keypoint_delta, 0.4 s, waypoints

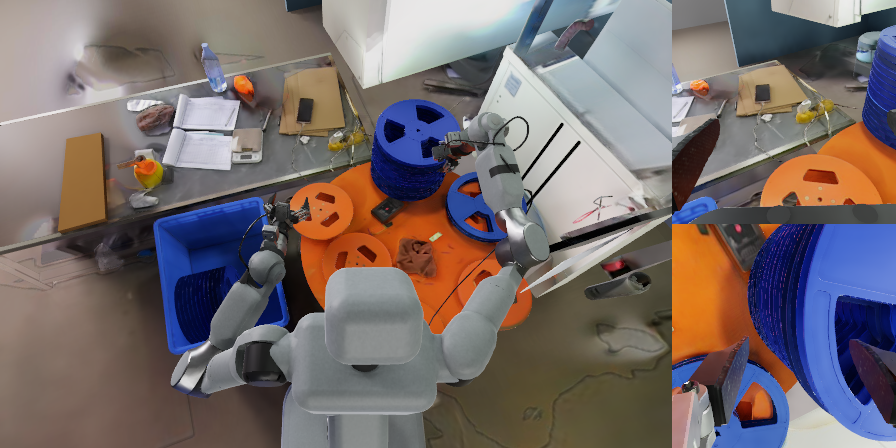R 353 1145 844, -20 92 33, -16 -36 92, 67. L -156 1093 676, 15 26 95, 99 0 -16, 100. Camera 1463, -1 89 46, 100 1 0

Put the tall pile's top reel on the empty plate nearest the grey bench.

R492502529538501491516518480
